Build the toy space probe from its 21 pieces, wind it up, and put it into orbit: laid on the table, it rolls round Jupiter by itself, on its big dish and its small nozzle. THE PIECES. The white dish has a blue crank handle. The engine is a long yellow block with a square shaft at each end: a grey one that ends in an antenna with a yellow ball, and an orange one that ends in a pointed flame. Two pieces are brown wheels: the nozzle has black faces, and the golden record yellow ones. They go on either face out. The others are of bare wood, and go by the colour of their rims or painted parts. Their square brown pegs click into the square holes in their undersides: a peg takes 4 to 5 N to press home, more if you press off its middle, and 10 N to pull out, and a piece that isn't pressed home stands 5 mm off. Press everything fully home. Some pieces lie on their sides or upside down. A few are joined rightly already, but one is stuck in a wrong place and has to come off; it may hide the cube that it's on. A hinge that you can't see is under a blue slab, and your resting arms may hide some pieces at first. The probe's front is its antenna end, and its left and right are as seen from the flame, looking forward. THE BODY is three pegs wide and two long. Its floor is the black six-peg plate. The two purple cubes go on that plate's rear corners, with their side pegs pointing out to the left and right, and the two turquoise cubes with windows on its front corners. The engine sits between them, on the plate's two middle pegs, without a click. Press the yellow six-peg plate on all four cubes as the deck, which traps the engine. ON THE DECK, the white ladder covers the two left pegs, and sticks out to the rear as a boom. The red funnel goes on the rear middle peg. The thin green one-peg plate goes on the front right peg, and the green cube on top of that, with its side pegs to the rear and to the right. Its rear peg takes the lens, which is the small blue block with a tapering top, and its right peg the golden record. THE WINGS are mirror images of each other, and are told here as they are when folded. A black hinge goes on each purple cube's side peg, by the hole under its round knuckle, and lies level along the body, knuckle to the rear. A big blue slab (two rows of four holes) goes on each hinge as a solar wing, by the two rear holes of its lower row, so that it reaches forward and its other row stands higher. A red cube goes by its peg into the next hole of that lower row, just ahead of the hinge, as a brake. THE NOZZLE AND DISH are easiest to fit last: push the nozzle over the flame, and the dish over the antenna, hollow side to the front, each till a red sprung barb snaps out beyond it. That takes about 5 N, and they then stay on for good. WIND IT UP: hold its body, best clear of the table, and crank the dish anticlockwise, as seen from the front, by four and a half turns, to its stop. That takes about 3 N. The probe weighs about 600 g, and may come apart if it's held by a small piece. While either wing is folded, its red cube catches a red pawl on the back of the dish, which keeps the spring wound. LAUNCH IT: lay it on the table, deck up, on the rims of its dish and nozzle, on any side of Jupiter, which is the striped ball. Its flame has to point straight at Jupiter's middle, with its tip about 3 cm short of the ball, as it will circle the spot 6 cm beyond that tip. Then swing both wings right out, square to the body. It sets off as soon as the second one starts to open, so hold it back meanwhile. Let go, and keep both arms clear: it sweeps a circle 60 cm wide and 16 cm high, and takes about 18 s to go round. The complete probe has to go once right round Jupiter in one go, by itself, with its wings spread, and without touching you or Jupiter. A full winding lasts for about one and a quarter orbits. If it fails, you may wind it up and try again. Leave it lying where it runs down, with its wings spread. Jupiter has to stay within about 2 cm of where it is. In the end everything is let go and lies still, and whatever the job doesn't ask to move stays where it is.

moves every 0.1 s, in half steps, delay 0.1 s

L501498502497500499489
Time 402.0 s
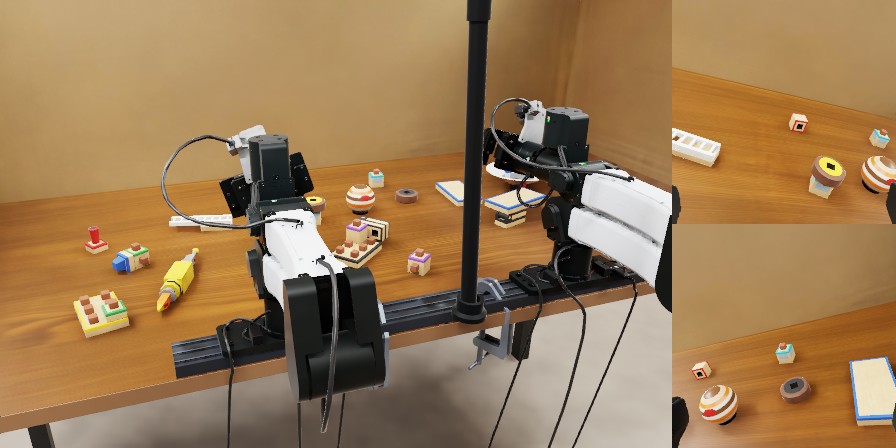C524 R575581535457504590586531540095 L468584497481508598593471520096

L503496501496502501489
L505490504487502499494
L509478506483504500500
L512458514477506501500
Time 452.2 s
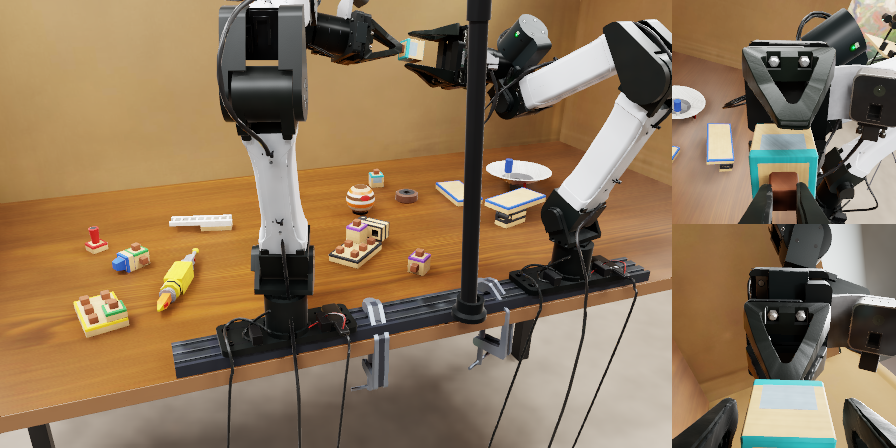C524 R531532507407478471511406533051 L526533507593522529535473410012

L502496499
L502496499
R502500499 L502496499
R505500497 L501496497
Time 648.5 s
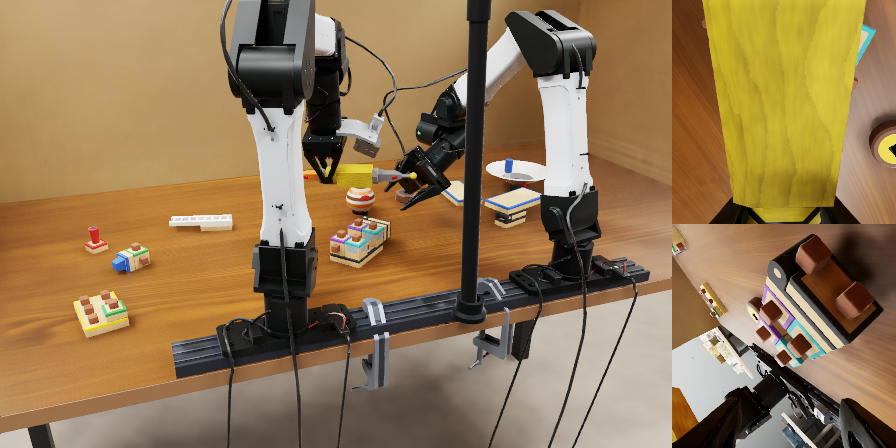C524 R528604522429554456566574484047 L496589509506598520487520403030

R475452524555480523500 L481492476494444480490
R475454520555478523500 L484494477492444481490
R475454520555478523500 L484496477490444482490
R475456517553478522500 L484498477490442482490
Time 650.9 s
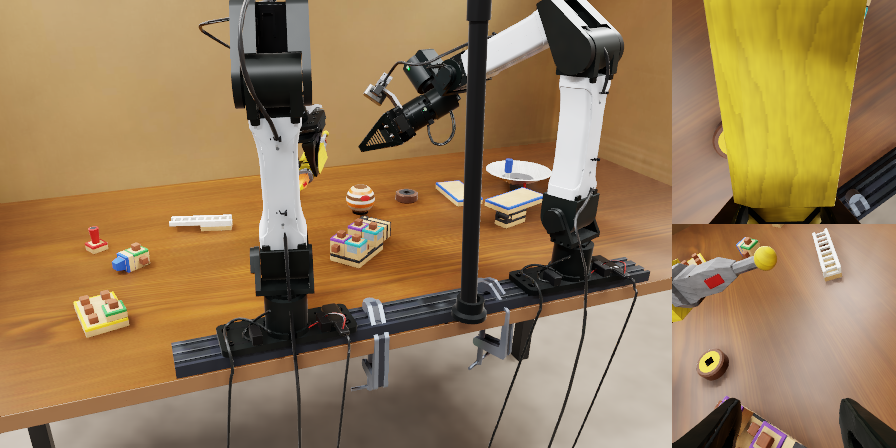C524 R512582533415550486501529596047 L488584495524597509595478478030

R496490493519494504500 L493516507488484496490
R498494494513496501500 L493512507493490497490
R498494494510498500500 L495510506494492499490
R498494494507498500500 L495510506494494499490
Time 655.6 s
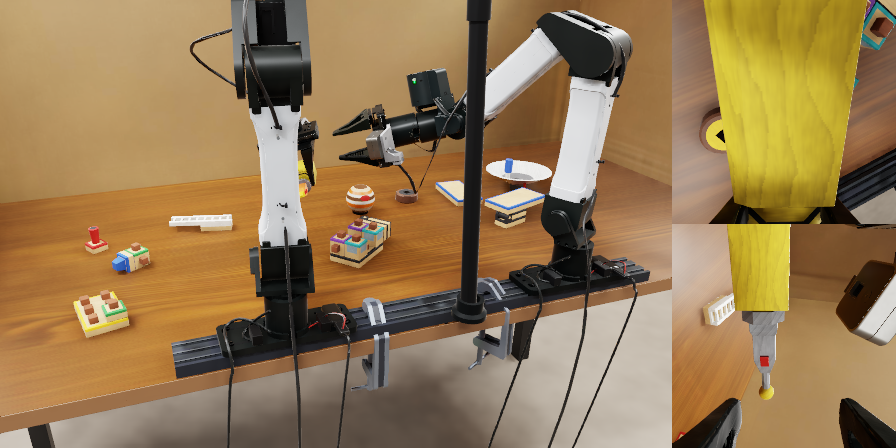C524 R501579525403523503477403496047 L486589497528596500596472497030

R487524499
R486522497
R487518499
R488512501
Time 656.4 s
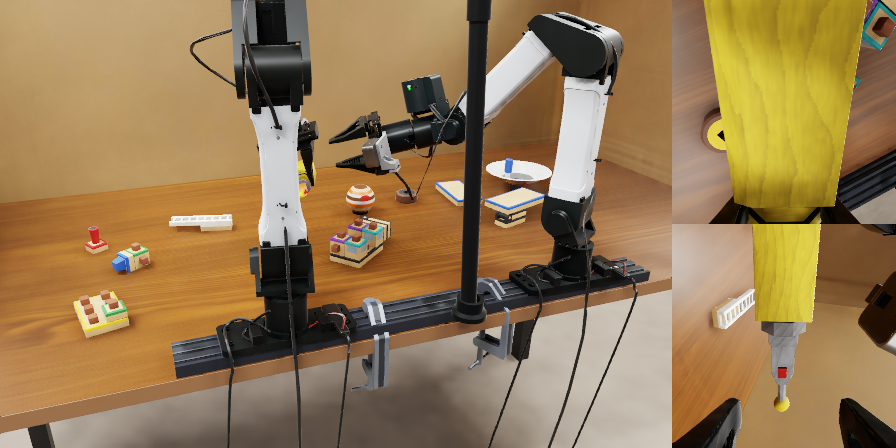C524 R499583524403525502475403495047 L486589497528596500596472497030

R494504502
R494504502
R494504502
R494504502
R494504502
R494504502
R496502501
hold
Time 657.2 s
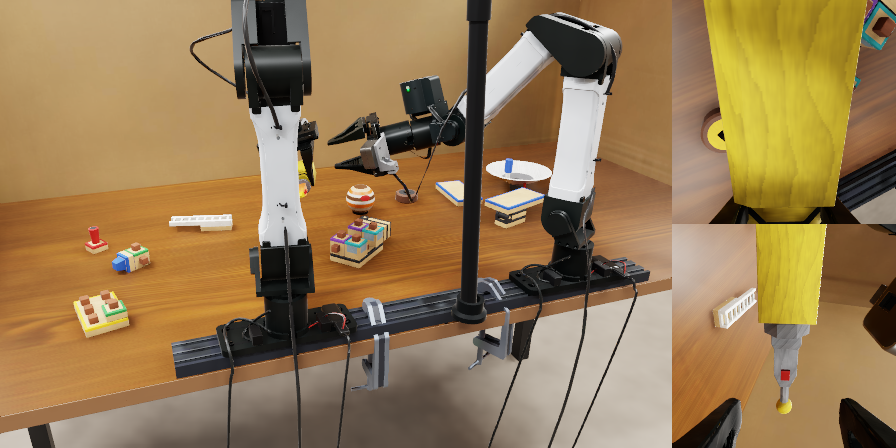C524 R498583524403525503475403495047 L486589497528596500596472497030

hold
hold
R496498501
R494500502
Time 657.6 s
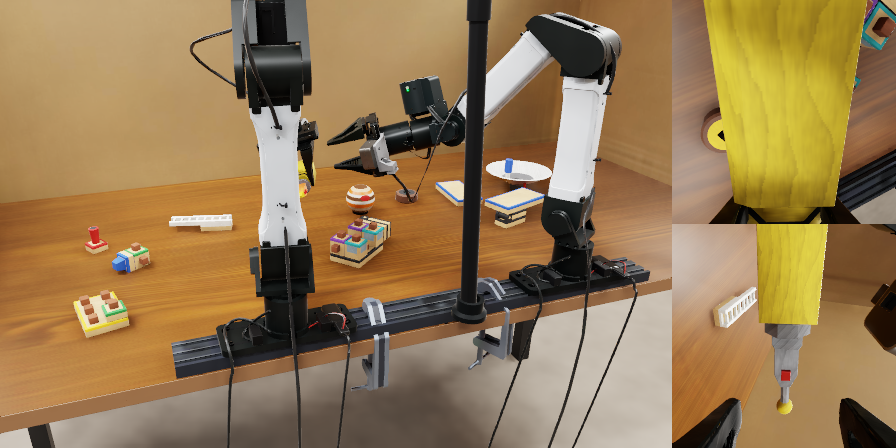C524 R498583524403525504475403495047 L486589497528596500596472497030

R489502502
R483500504
R473498504498500501500
R467496505
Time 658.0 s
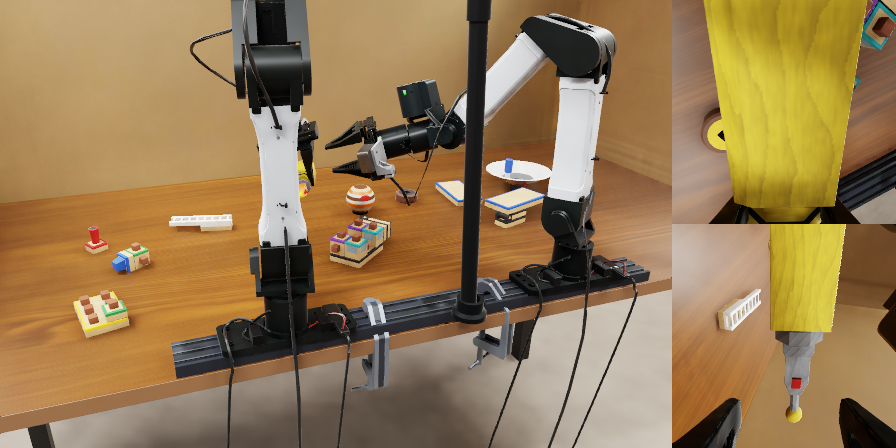C524 R497585524404526503474404495047 L486589497528596500596472497030

R464494508
R466496506
R475494505
R477492506
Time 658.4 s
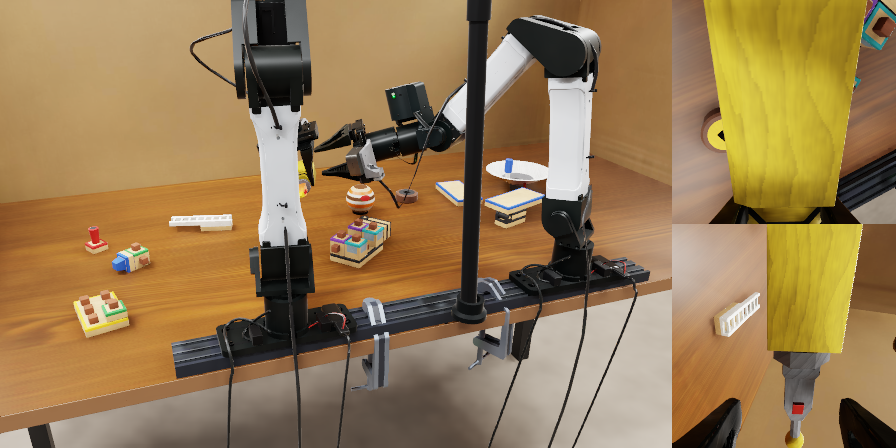C524 R492587524404526503473404494047 L486589497528596500596472497030

R480490506
R477492506
R482492505
R482492505
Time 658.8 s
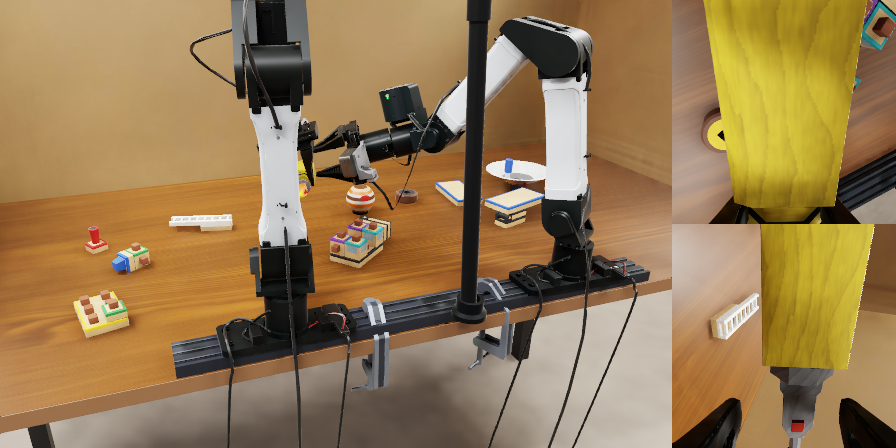C524 R489587524404526503474404494047 L486589497528596500596472497030

R482492505
R485490506
R489490505
R489490505
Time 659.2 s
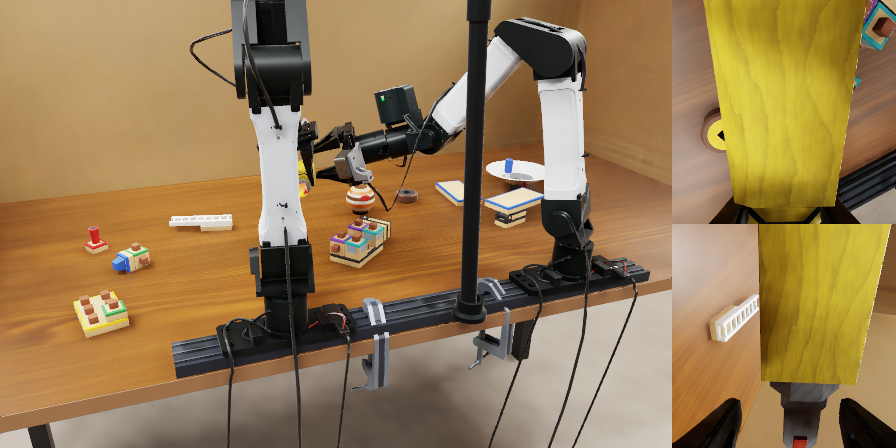C524 R487588524404526503473404494047 L486589497528596500596472497030

R491488504
R492490503
R495490503
R495488503
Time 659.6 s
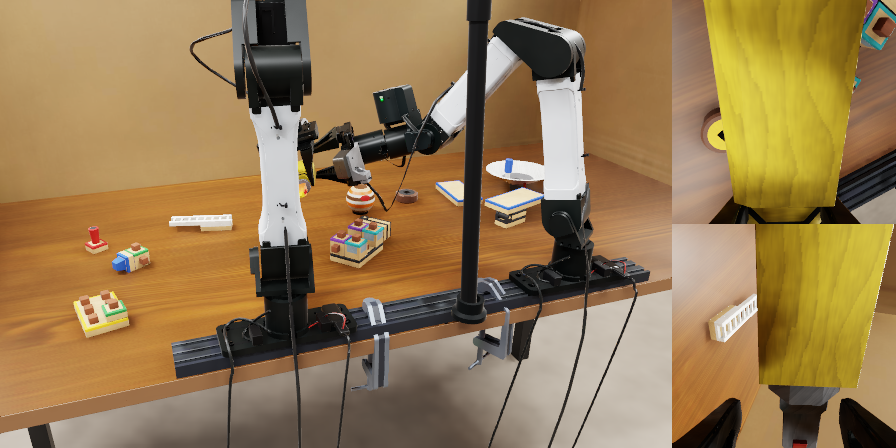C524 R486588524404526503473404494047 L486589497528596500596472497030

R495488503
R495488503
R495488503
R495490503
R495492503
R497496502
R498496501
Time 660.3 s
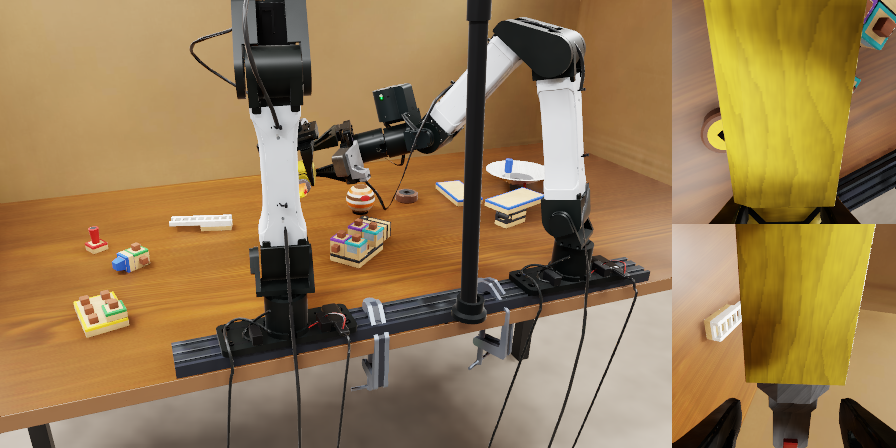C524 R486587525403526503474404495047 L486589497528596500596472497030

hold
hold
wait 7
R500500500498498501460
R500500500498498501460
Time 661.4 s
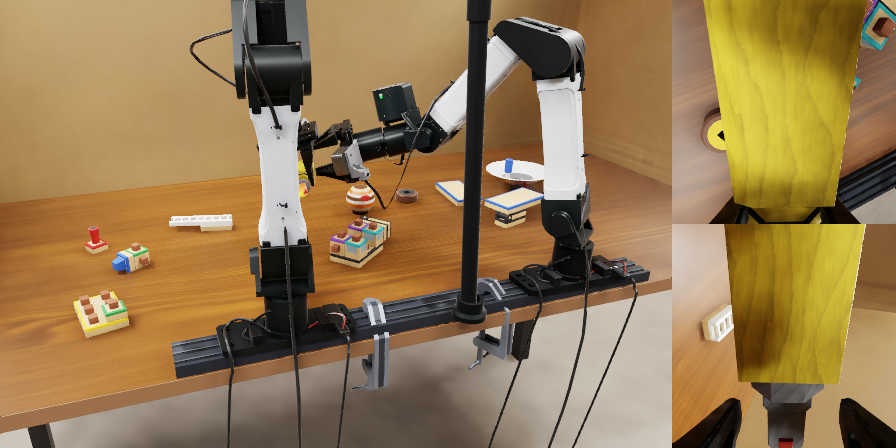C524 R486587525403525503475403495036 L486589497528596500596472497030

R500502500498498501476
R499498498500498500485
R500498500500498500485
R500498500500498500485
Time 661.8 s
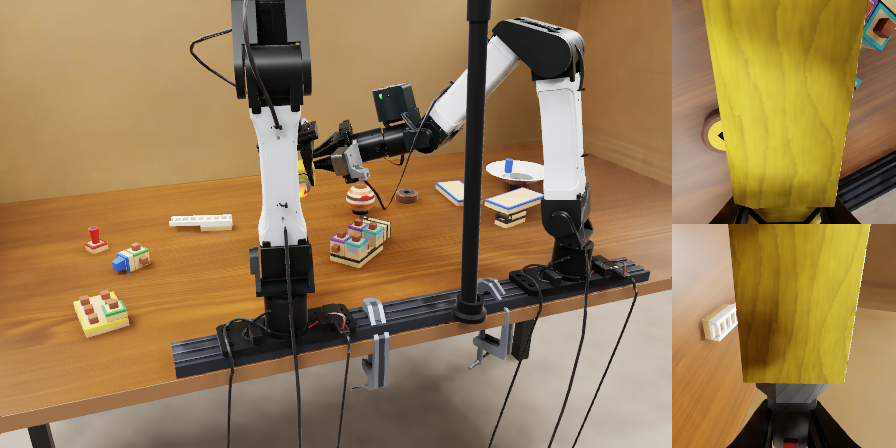C524 R486587525403525504474403496016 L486590497527596500596473497030

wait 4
L502500499500500500520
L502500499500500500520
L502500499500500500517
hold
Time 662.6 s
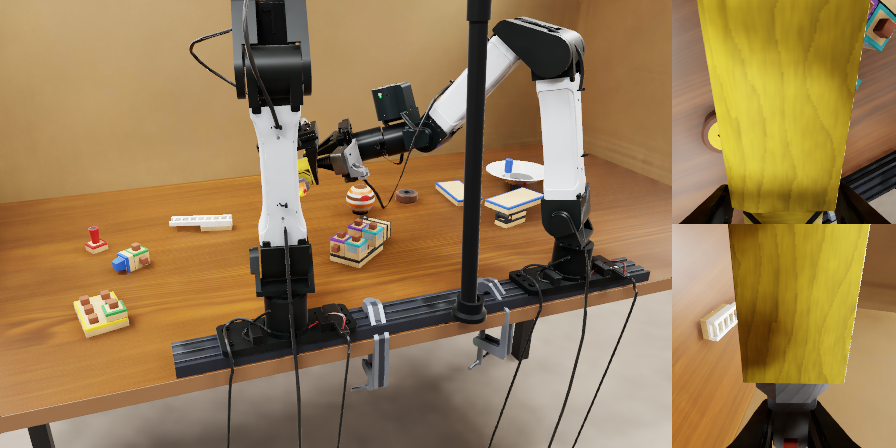C524 R485586525403525503475403495016 L486590497527596500596473497048

R501504497
R501504497
R502504499 L500496500
L500494500
L497482499
L494472502
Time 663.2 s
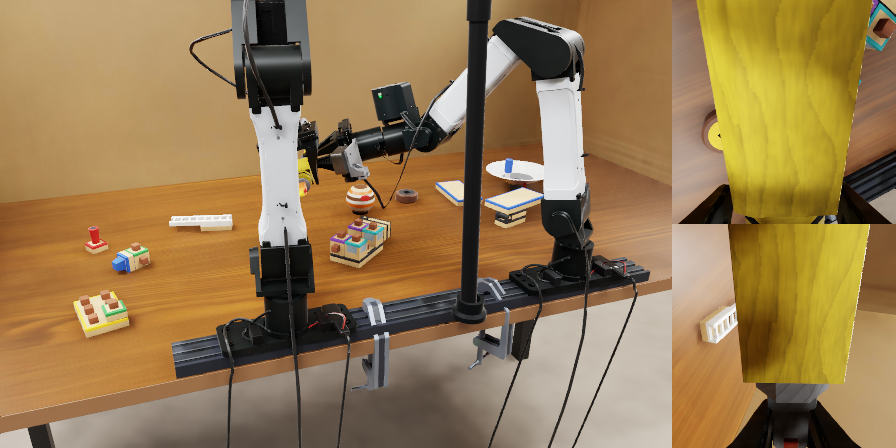C524 R485586525403525503475403495016 L486589497527596500596473497048

L488458503
L485450506
L483454507
L486462507
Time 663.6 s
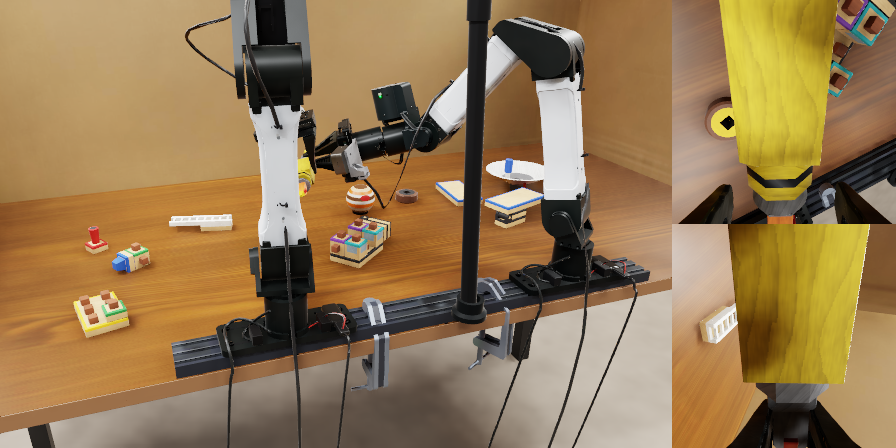C524 R485586525403525503475403495016 L485584496528596499596472498048

L489474505
L491482504
L493488504
L495490503
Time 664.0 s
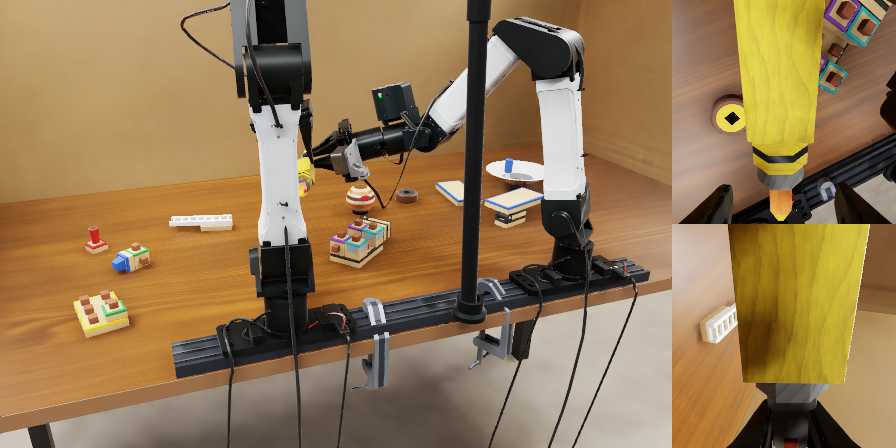C524 R485586525403525503475403495016 L483580497528596500596473498048

L495492503
L495494503
L495494503
L496494501
L495494503
L495494503
L495494503
L495494503
L496494501
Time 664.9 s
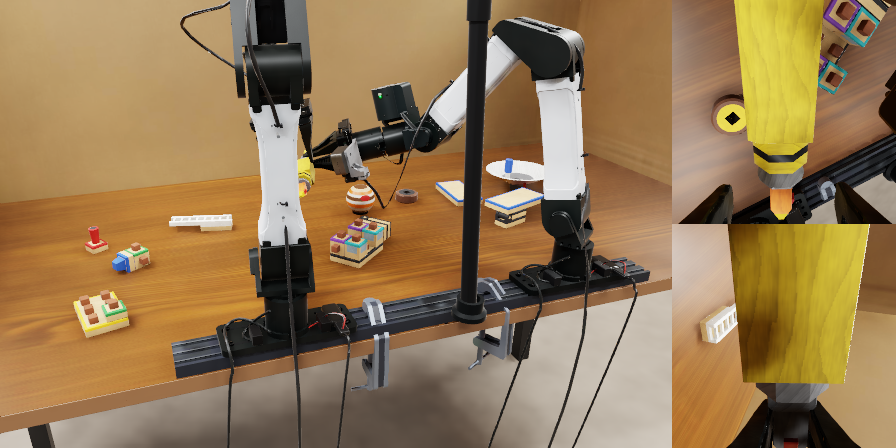C524 R485586525403525503475403495016 L483579497528596500596472498048

L496494501
L497496499
L498496501
hold
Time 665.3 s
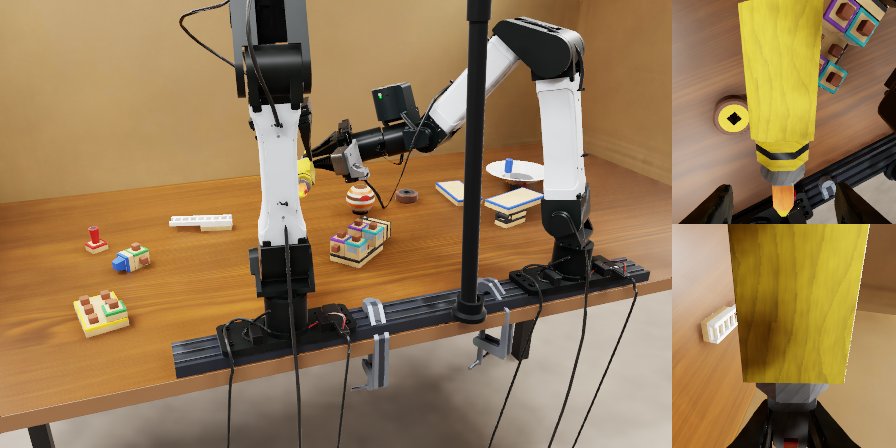C524 R486587525403525503475403495016 L483579497528596500596472497048

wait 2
L492492503503498501500
L486484505507496503500
L462482509508488509500
L439480510512480514500
R497498499496502501490 L421498505506474515500
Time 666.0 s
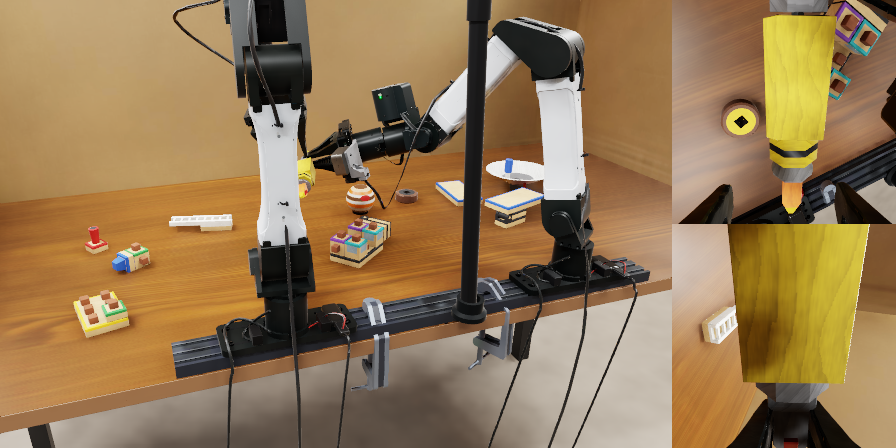C524 R486587525403525502475403495016 L479577499526596504597474501048

R497496499493502500490 L416516501500472517500
R497496502492504498490 L430522500497476514500
R494494502482506495490 L428528491493474512500
R489490502476510492490 L424532481491468508500
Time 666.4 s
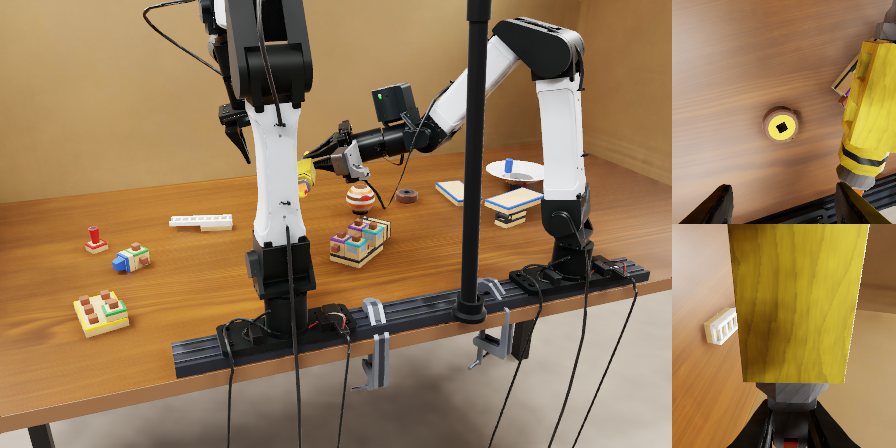C524 R486588524404527502473404498016 L467577499519598509597480514048

R486476505476510497490 L432532478490470507500
R480462506476514500490 L432530471489470505500
R479462505473516499490 L429526466492466506500
R481462504473516499490 L430522465493466504500
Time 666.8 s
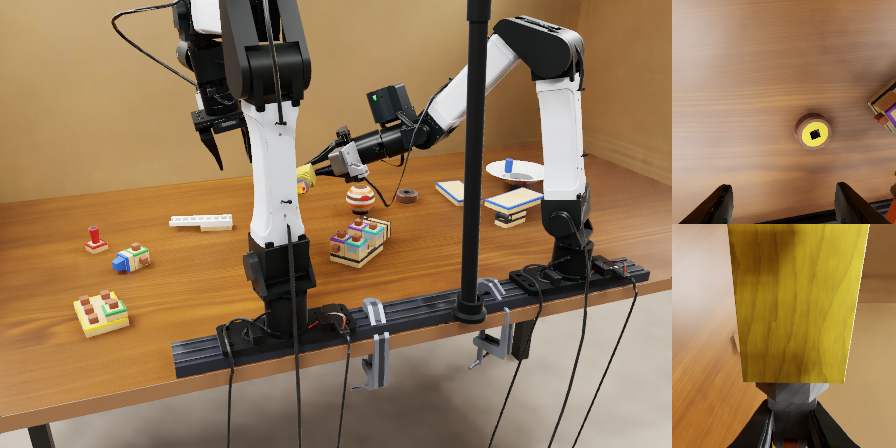C524 R486591524406535501466407513016 L455580497514598510594483530048

R482462502469520497490 L431520460493466504500
R484464501465522495490 L432520457492466506500
R483460504476518500490 L450520466493474504500
R485456503476520500490 L468520474492482503500
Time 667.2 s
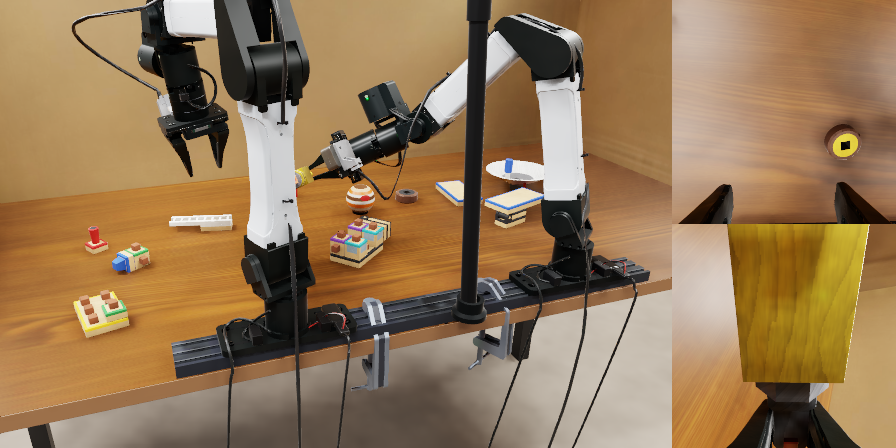C524 R485593523410543501460414532016 L443580491509599512587486547048

R487462502469524494490 L481518479493486500500
R491466497463526491490 L489518483494488499500
R488460496464528493490 L494516487494492499500
R491460497464530493490 L499516491494494499500
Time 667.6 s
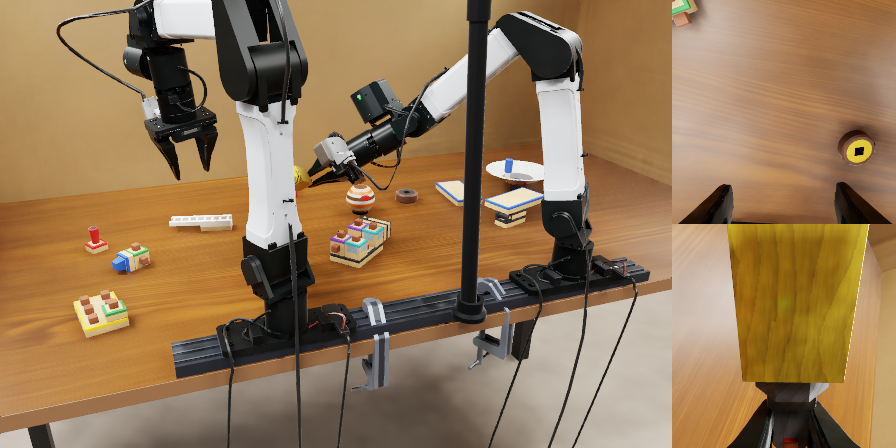C524 R486596521415552501455426551016 L439581489507599512584488552048

R492460496466532492490 L500516493494496499500
R497462495466534492490 L500516493494496499500
R497462495467536491490 L500516493494496499500
R498460494468536493490 L500516493
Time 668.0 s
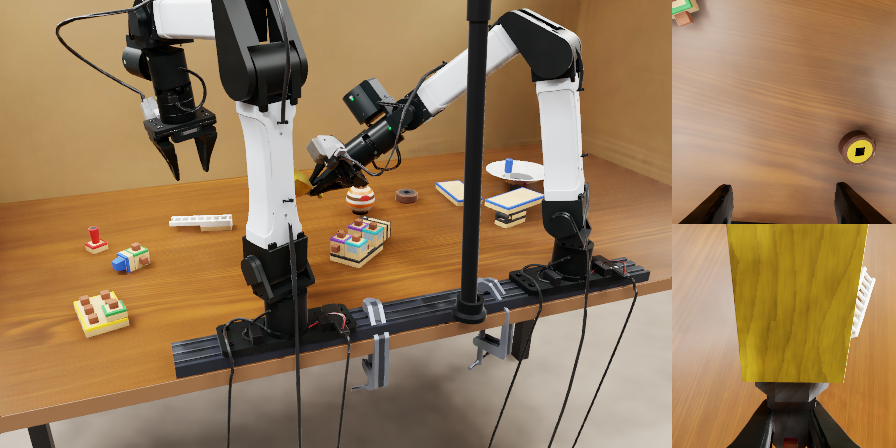C524 R488600518423563500455445571016 L439581488507599511584488553048

R498458494470536491490 L500516493
R503458493472538490490 L501512494
R503458493472538490490 L501512494
R504458492474540491490 L501512494
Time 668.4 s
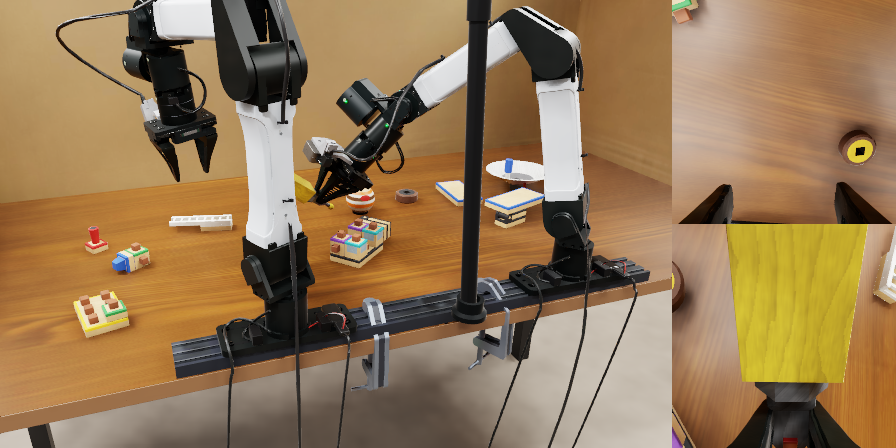C524 R491603515433574499462466586016 L439581488507599511584488553048

R507458493476542490490 L501512494
R509458492478542489490 L499510496
R509458492480542489490 L501510497
R512456492483544490490 L501510497
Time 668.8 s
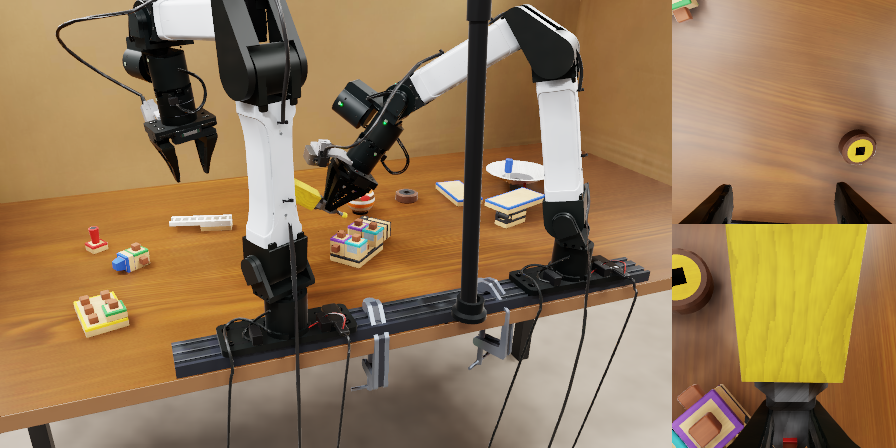C524 R496606512445583498475486596016 L439581488508599511584488553048

R514458493484544487490 L499510496
R517458493484544487490 L501510497
R515456494488544489490 L501510497
R520458491491546487490 L499510496
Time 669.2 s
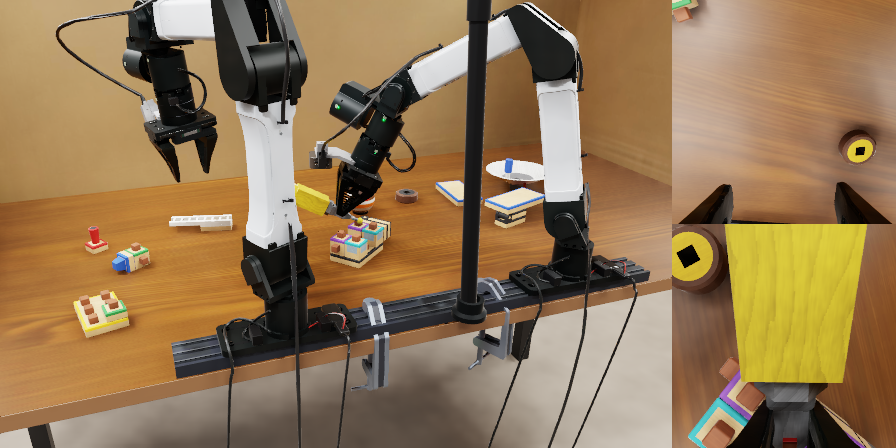C524 R503607508458591497494501600016 L439581488508599511584488553048

R522460490492546484490 L499510496
R524458493494546485490 L501510497
R524458496497548485490 L501510497
R530462494500546483490 L501510497
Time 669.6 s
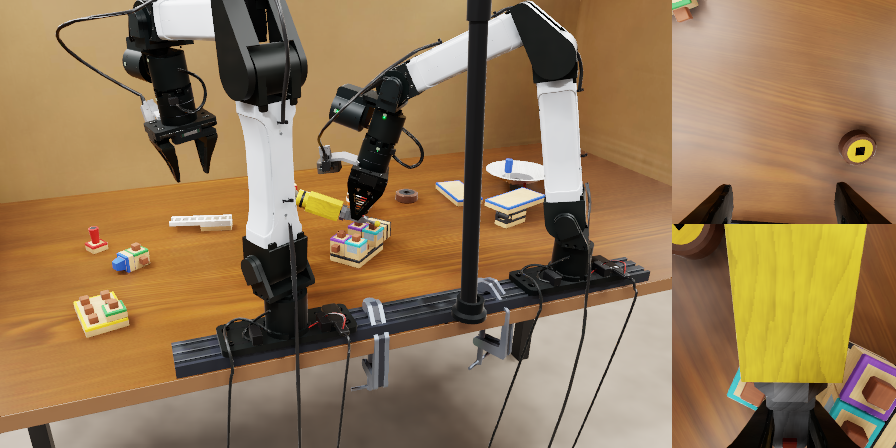C524 R510608504474596496515509598016 L439581488508599511584488553048

R532464493502546482490 L501510497
R533466495504546481490 L499510496
R530470499506542481490 L502508496
R515470504508532490490 L501506497
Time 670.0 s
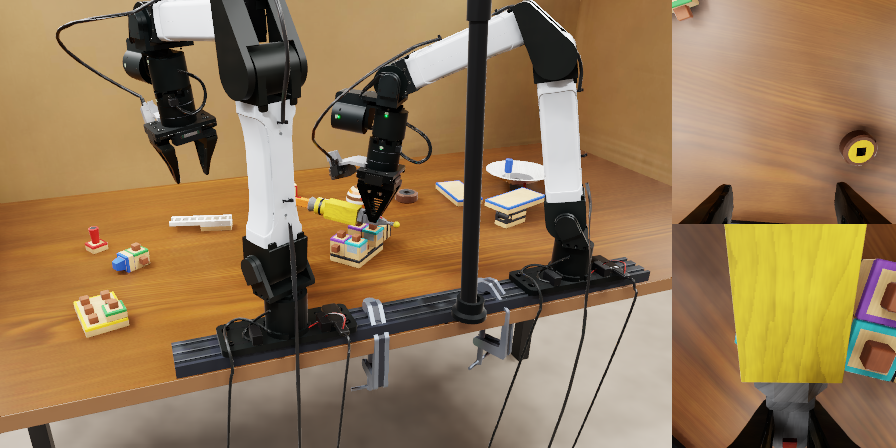C524 R519607501490599495537508593016 L439582488508599510583488554048

R509480506510526493490 L501504497
R509486506510522493490 L502504499
R511490505509518492490 L502504499
R506490505509514496490 L502504499
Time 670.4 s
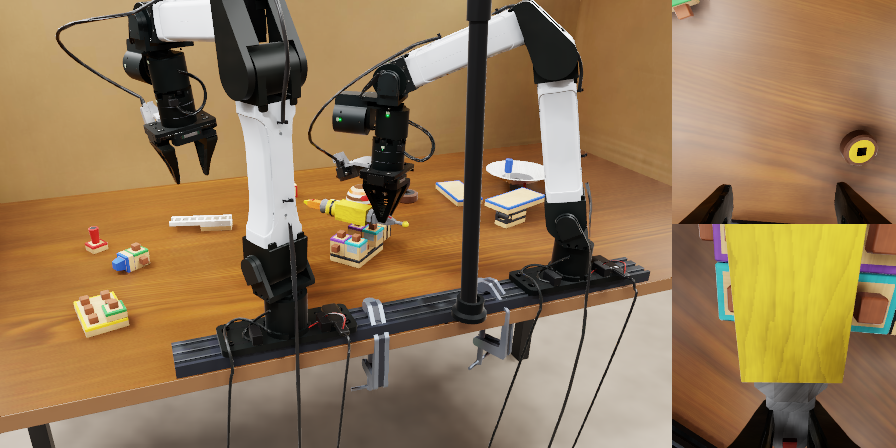C524 R522607500496600496548505588016 L439582488508599510583488554048

R502496506511508498490 L502504499
R501502504509506499490 L502504499
R503508505508504497490
R504510507507504496490
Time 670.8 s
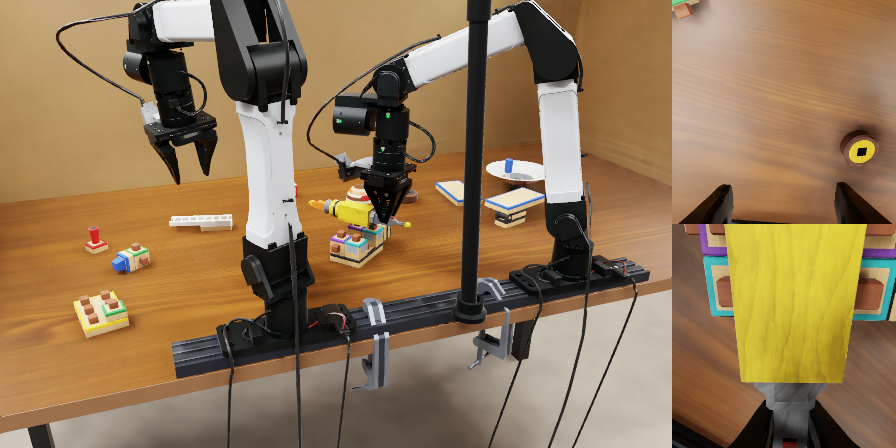C524 R523607499499600497553504585016 L439582488508599510583488554048

R502510506508502497490
R502512506508500497490
R502508506509500499490
R500504507509500499490
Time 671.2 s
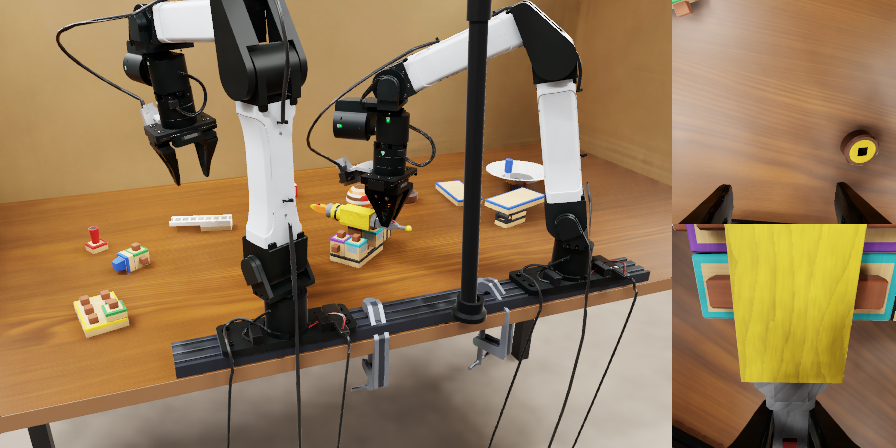C524 R524609499500600497554503584016 L439583488508599509583488554048

R500500507509500499490
R500498507507500500490
R500498507506500498490
R500498507506500498490
R499498506507500500490
R499496506507500500490
R499496506507500500490
R499496506507500500490
R499496506507500500490
R499496506507500500490
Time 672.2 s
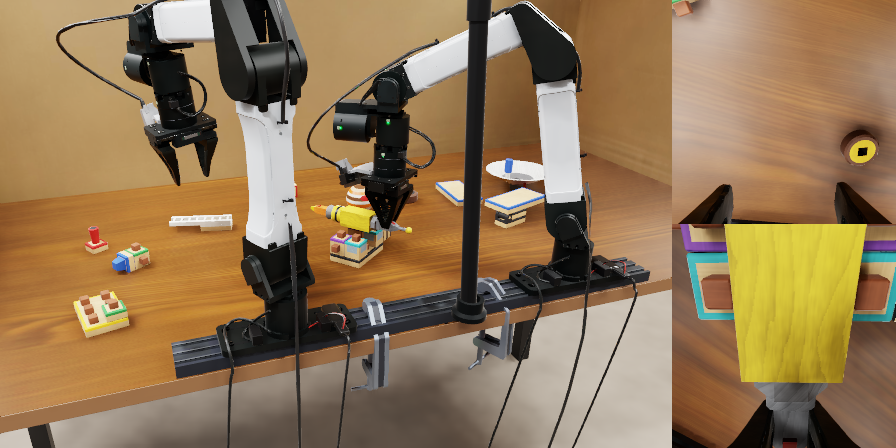C524 R524610499500600497554503584016 L439583488508599509583488554048

R499496506507500500490
R499496506
R499496506
R498496504
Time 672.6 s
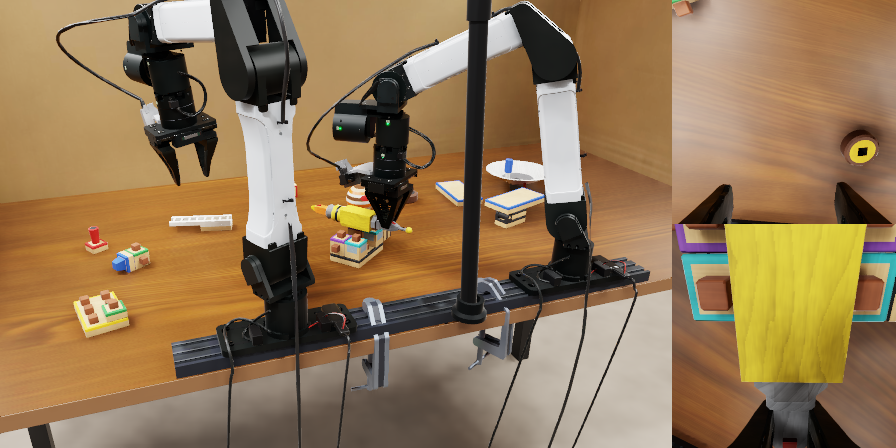C524 R524610500501600499554500584016 L439583488508599509583488554048

R498496504
R497496502
R497502502
R497506502500500500490
R498510504
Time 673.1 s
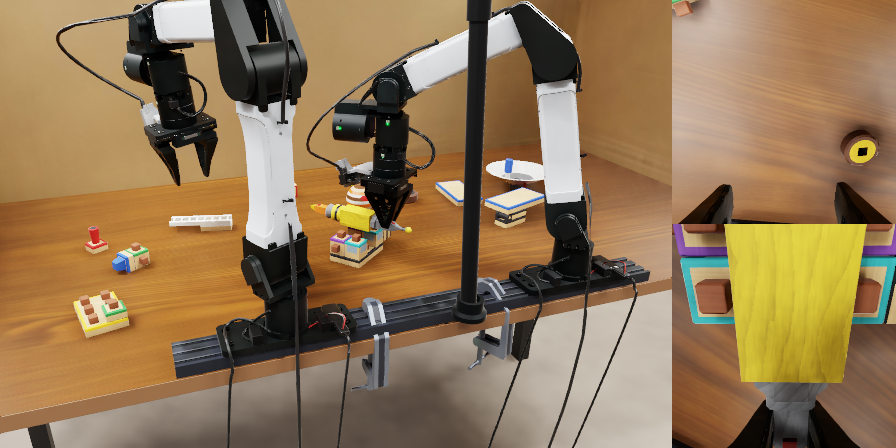C524 R524610500500600500554500584016 L439583488508599509583488554048

R499516503499500496490
R501514502
R501510502
R499504503
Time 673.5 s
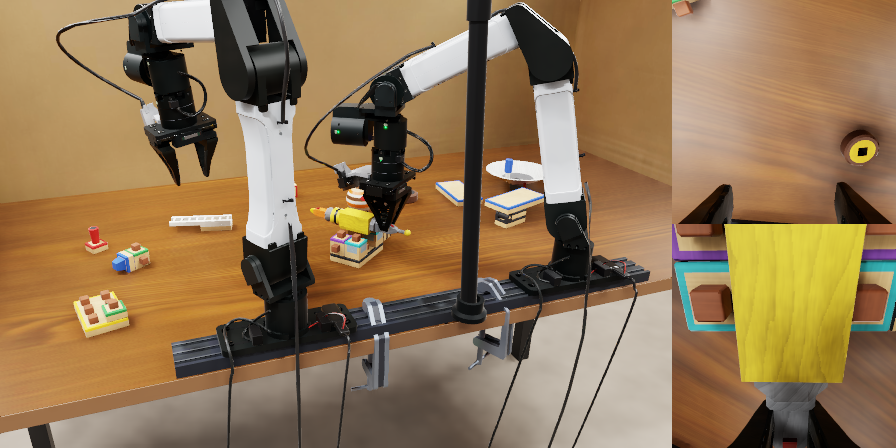C524 R524611500501600499554500584016 L439583488508599509583488554048

hold
hold
hold
hold
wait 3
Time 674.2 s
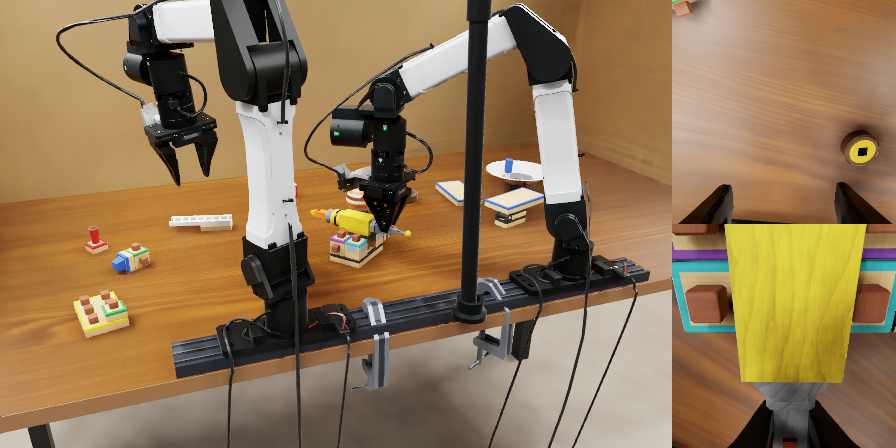C524 R524612500502600499554499584016 L439583488508599509583488554048

hold
R498498501
R497500499500498500490
R497502499
R496504498
R497504499
R499504498500498500490
R501506497501498497490
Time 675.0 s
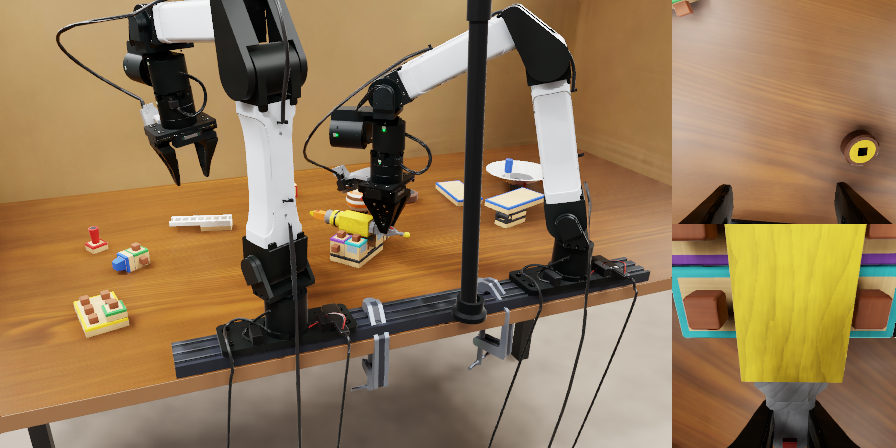C524 R523612500502600500554499584016 L439583488508599509583488554048

R502508496
R504510495499498496490
R507510496
R507508496
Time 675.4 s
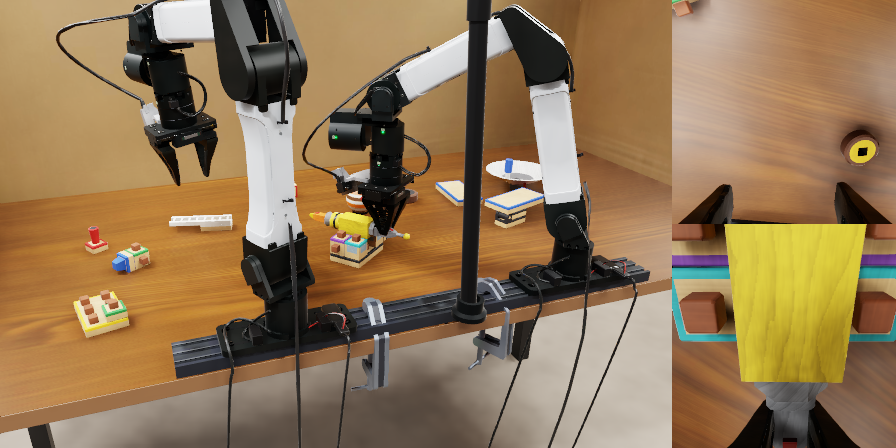C524 R523613500503600500554499584016 L439583488508599509583488554048

R507508496498498497490
R507508496
R507508496
R507506496
R507506496
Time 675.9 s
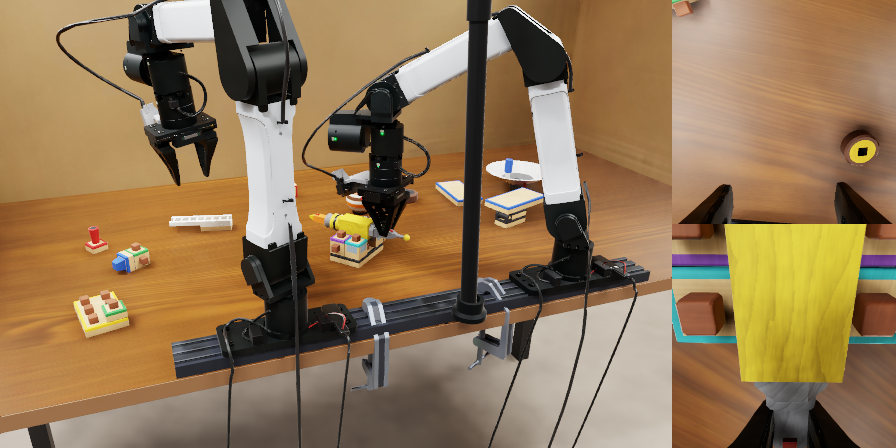C524 R523614500503600500554499584016 L439583488508599509583488554048

R507506496
R507506496
R507506496
R507506496
R507504496
R503502498
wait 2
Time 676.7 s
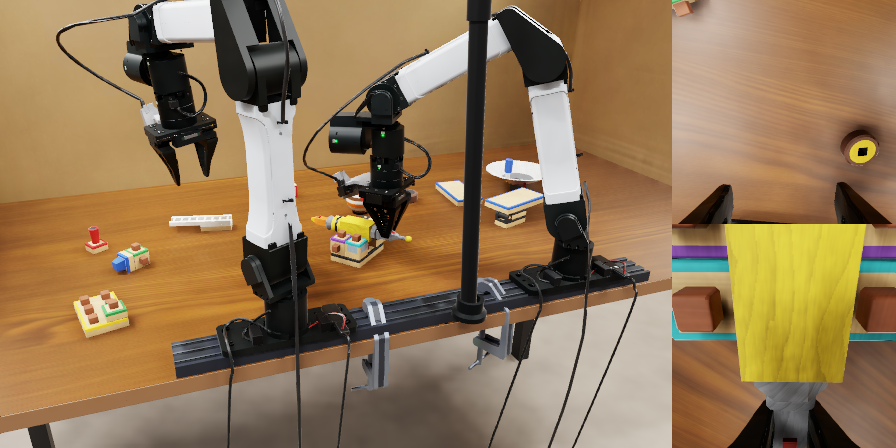C524 R524615500504600499554498584016 L439583488508599509583488554048

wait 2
R499502498
R499504498501500502490
R497510499502500506490
R496512501503500508490
R497506499502500506490
R498500501
